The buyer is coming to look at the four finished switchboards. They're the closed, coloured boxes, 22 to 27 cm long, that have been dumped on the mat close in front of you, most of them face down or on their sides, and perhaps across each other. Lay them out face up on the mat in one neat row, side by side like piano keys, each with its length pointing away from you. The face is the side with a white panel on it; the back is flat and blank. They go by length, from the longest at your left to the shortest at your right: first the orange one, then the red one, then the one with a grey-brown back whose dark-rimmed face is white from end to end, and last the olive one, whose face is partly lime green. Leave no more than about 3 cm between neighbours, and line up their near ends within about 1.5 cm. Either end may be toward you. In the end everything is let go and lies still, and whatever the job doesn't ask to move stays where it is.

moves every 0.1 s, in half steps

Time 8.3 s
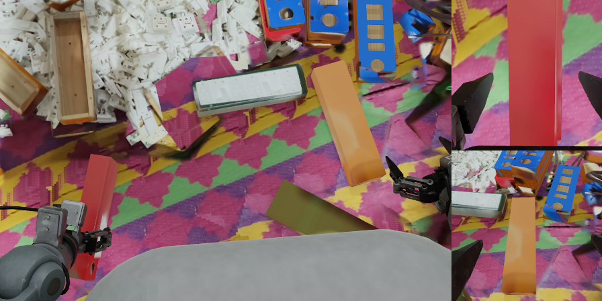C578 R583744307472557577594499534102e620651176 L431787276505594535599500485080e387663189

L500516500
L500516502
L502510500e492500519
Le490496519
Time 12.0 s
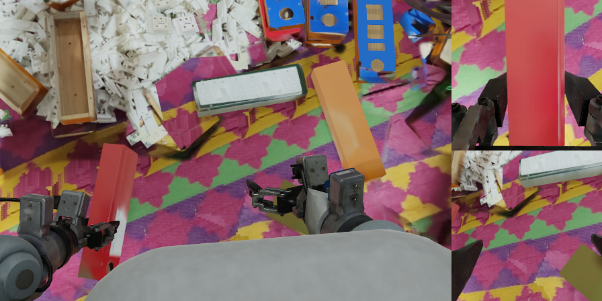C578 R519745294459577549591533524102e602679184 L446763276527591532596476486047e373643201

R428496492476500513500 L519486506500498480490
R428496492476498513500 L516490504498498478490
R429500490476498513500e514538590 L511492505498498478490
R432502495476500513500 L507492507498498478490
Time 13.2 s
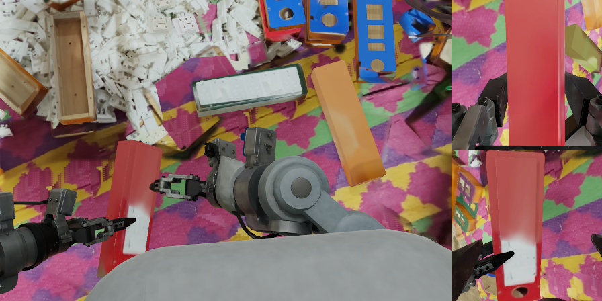C578 R476747287439578512578562497102e592698220 L455759276567569529573433491047e373641201

R443516490491498505500 L512494503498498480490
R456516495494500503500e491506545 L512494503498498484490
R472518499e510500553 L511492505499498488490
R482520502 L514490504499498488490
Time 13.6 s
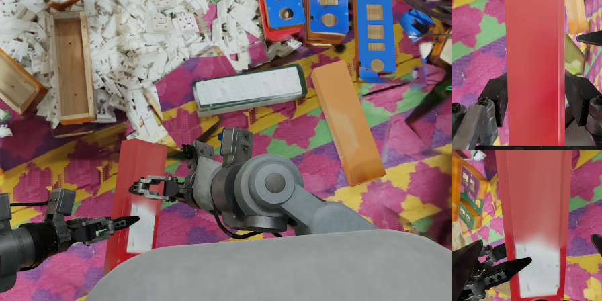C578 R468750286437577509577564495102e589700228 L458758276573562529566425493047e374644200

R484520500 L514492502499500490490
R484520500e510496541 L514492504501500494490
R484518502e515494550 L510492503
R490522503 L506494503
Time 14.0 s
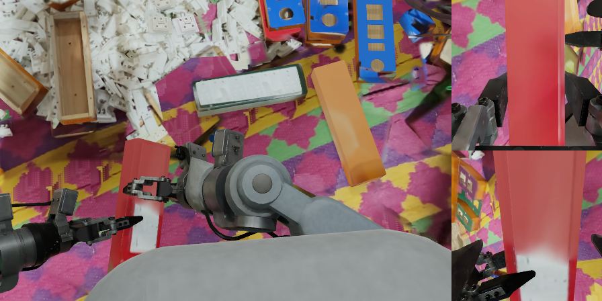C578 R465753286437577509577564495102e590699234 L459757276575559529564423493047e375646200

R492512499 L504494502
R492512499 L504496502
R488510503e505496531 L504496502
R488512501e506496535 L504494502
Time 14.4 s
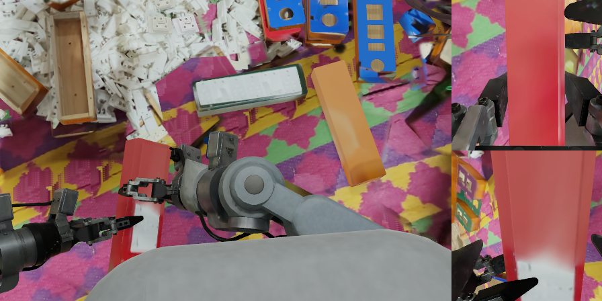C578 R463755286437577509577564495102e590699236 L459757276575559529564423493047e375646200

R494514503 L504496502
R492514501 L502496502
R490512501
R492508501
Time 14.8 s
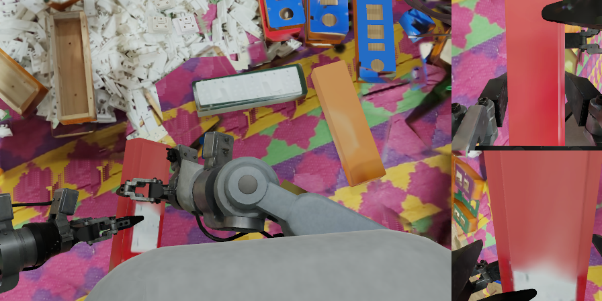C578 R461758286437577508577563495102e589699239 L460757276575559529563423493047e375646200

R498504502e504496517
Re506496517
hold
hold
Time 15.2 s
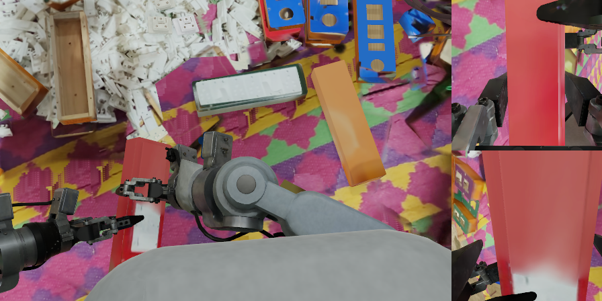C578 R461758286437577508577563495102e590699240 L460757276575559529563423493047e375646200

hold
hold
R504502498498500500460
R506506499498502498460
R506506503498502498460
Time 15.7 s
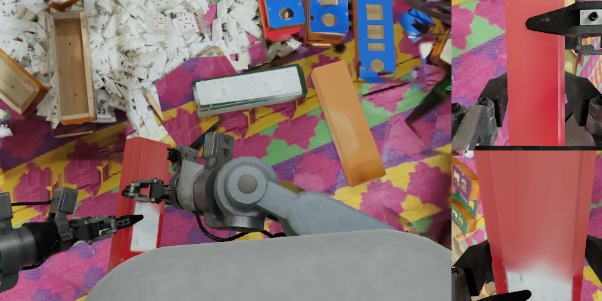C578 R462759286438578508577563494078e590699240 L459756277575559530563423493047e375646200

R500500502500500500460
R500500502500500500460
R500500500500500500460
hold
hold
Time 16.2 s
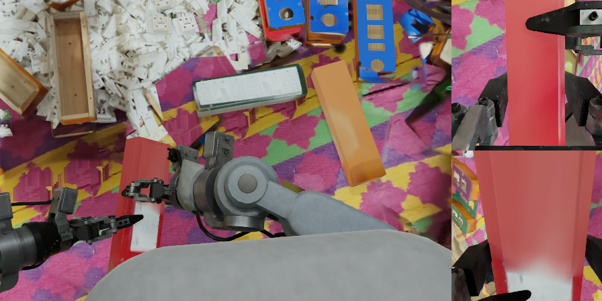C578 R462759286437578508577563494078e590699240 L459756277575559530563423493047e375646200

L502502498500500498524
L502500498500500498524
L500502498500500500521
R498496500 L494506499498500504508
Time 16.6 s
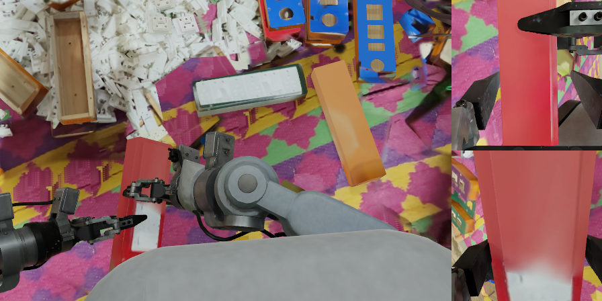C578 R462760286438578508578562494078e590699241 L460756277576558530562422493067e375646200

R498496500 L494506497
R498496500 L496502500
R498496502 L498504498
R506510515501498492490 L483490492
R517524528500496484490 L465478488
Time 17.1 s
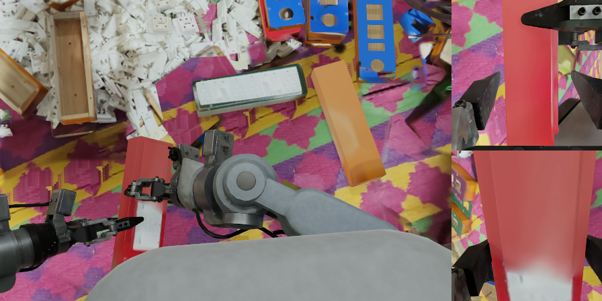C578 R463761288441580507580560495078e589699242 L458755275576559529563422493068e373642201

R526536537499494474490 L453466485
R530544536500492466490 L450460482
R529540511502492466490e467496561 L450454480
R526536487499492470490e476494550 L454452483
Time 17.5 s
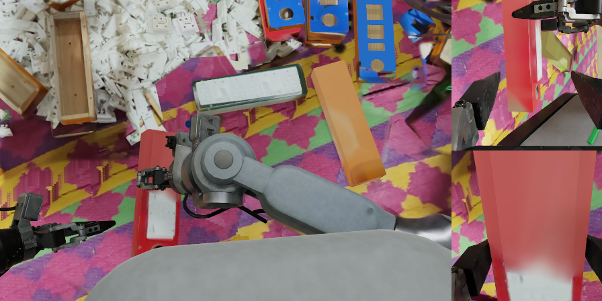C578 R470769291460592504592540498078e582699251 L447746273575558530563422493068e369625210

R523532478499492476490 L466460484
R522528468501492472490 L473468485
R527530453500490464490 L476468483
R522536442498488464490e453500529 L485482486
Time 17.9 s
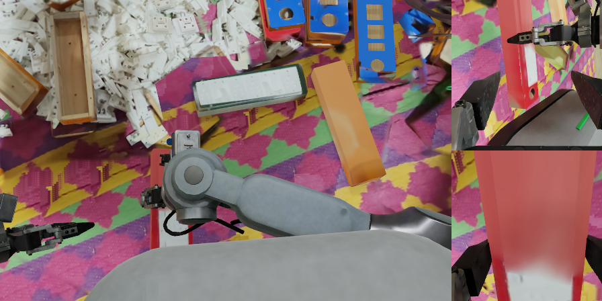C578 R475775283481598502598519504078e575700255 L441739271575559530563423493068e368610222

R524540448500490464490e450496537 L497496490
R524548466501492470490 L504500496
R513554477500494482490
R513548491501498490490
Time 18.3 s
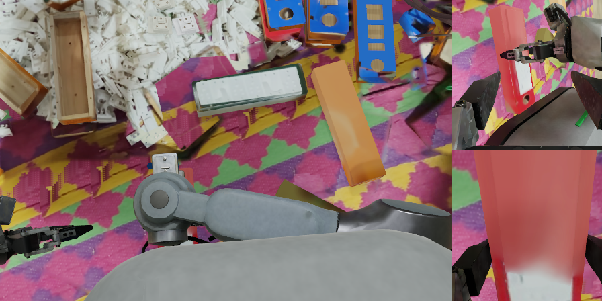C578 R477784277498600501600502509078e568699259 L441739270575559529563423493068e368609224

R508536497e495490526
R504528498e496488532
R507526509
R509528507
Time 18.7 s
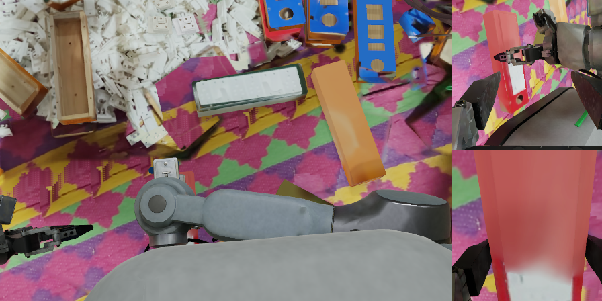C578 R477790276498600501600502509078e567698262 L441738270576559529563423493068e368609223

R506528503
R504516500e494492519
R504514498e495490524
R505516509
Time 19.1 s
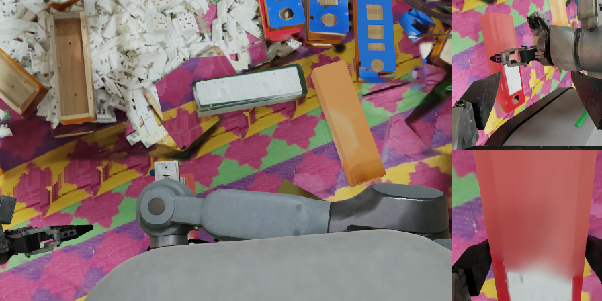C578 R477793276498600501600502509078e566697264 L441739270575559529563423493068e368609223

R507518507
R504518502
R502516502
R504518500e492494515
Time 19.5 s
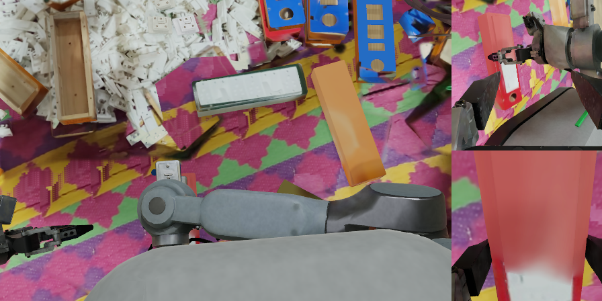C578 R478796277498600501600501509078e566697264 L441739270575559529563423493068e368609223

R504512498e494492517
R504506504
R501502506
R502502504
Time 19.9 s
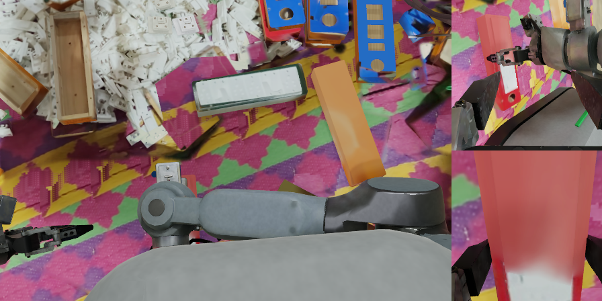C578 R478797276499600501600501509078e565696266 L441739271575559529563423493068e368609223

R504500504
R502500502
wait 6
R500500500500500500514
R500500500500500500510
R500500500500500500508
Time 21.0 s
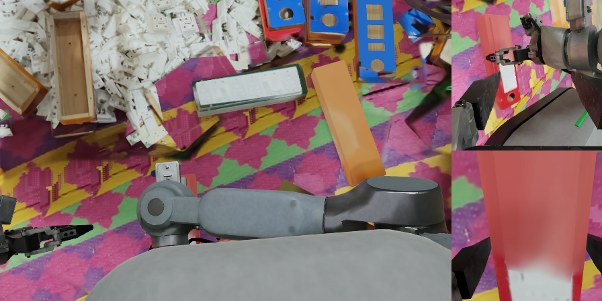C578 R478797276499600502600501509086e565696267 L441739271575559529563423493068e368609223

hold
hold
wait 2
R502480500
R502458500
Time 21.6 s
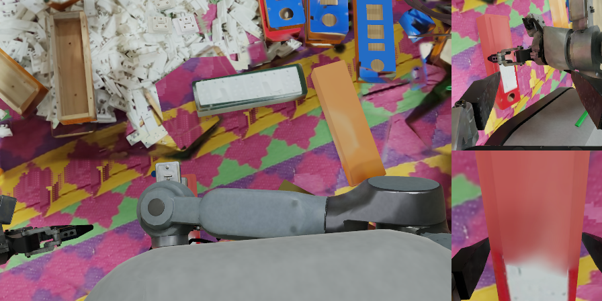C578 R478795276500600501600500509087e566696267 L441739271575559529563423493068e368609223

R498444504
R498440504
R518450518
R537458530e544472539
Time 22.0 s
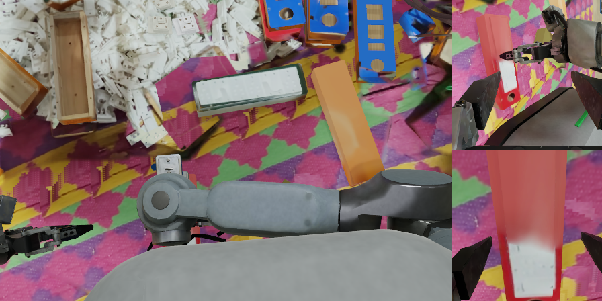C578 R481784277499600501600501509087e571694270 L441739271575559529563423493068e368609223

R554472542e553466544
R555478546504496500500
R558482541
R536488524
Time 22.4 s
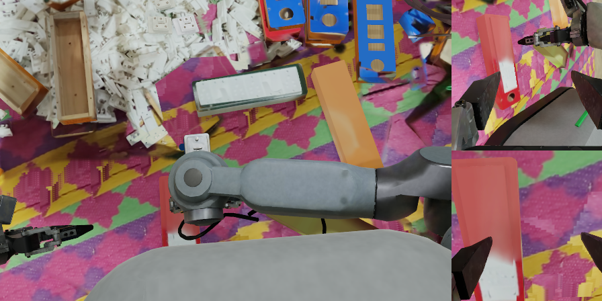C578 R492780285500600502599500510087e581689275 L441739271575559529563423493068e368609223

R533490530504500500500e533472526
R545490533e545464527
R563490547504498500500
R539492528
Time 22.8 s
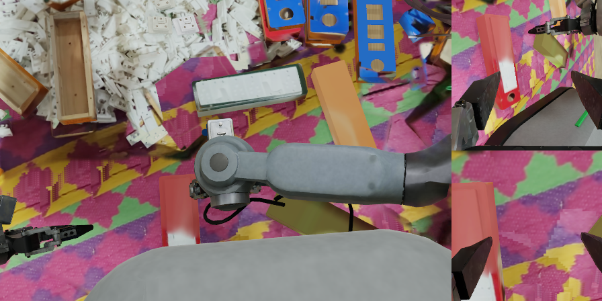C578 R502779292499600504599500510087e590683279 L441739271575559529563423493068e368609223

R537492528504498500500
R547492533
R560494543504498500500e551462512
R558492543506498503500e551460510
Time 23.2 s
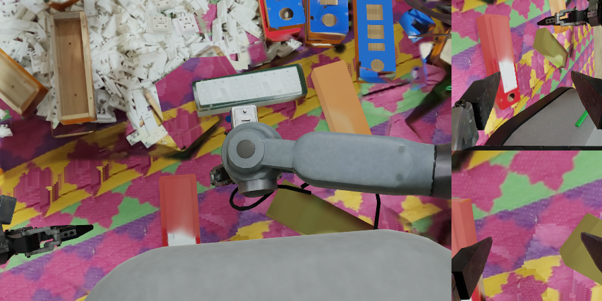C578 R512777299498600506599501512087e599677280 L441739271575559529563423493068e368609223

R558492543508496501500
R538496524
R534496522504496500500
R545494531506494503500
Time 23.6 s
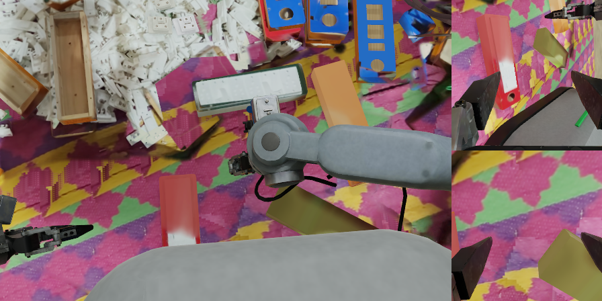C578 R521776305497599510599501514087e606672280 L441739271575559529563423493068e368609223

R564496543508496501500
R560496541508494501500
R558496539508494501500
R560496539508496501500
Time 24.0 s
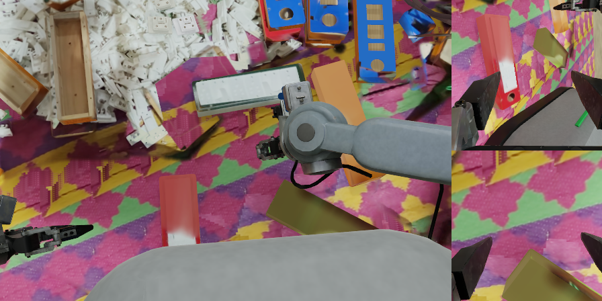C578 R533775313496599516598501518087e615665277 L441739271575559529563423493068e368609223

R560498539508496503500
R560498539508494501500
R562500539508494501500
R562502541508496501500
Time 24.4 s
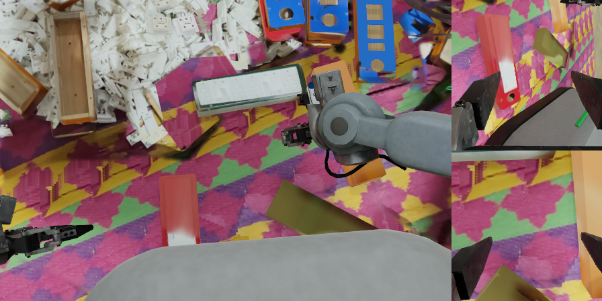C578 R544775321493597522597502522087e623659274 L441739271575559529563423493068e368609223

R566506541508496499500
R562508541508496501500
R557510534508496501500
R553510532508496499500
